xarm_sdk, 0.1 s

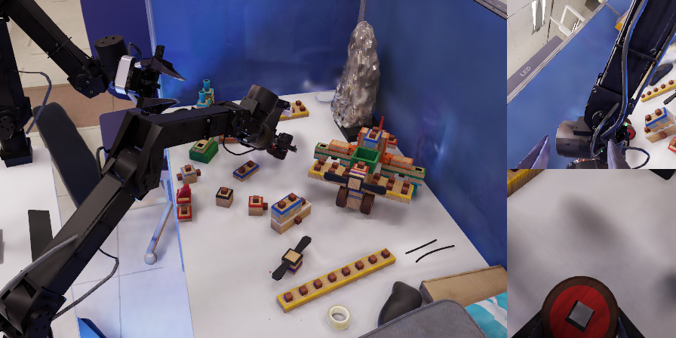R 589 27 49, 59 38 -71, 54 -84 1, 51. L 365 35 255, 55 -82 15, -45 -45 -77, 45. Camera 161 -819 740, 31 71 -63, 92 -40 0
right.set_servo_cartesian([588.9, 27.2, 48.9, 179.0, -44.7, 33.6])
right.set_gripper_position(497)
left.set_servo_cartesian([365.4, 34.9, 255.0, -78.7, -37.9, -152.9])
left.set_gripper_position(431)

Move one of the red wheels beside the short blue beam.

right.set_servo_cartesian([591.3, 30.2, 36.3, 178.9, -45.0, 34.3])
right.set_gripper_position(96)
left.set_servo_cartesian([365.4, 34.9, 254.8, -78.8, -38.0, -152.8])
left.set_gripper_position(440)
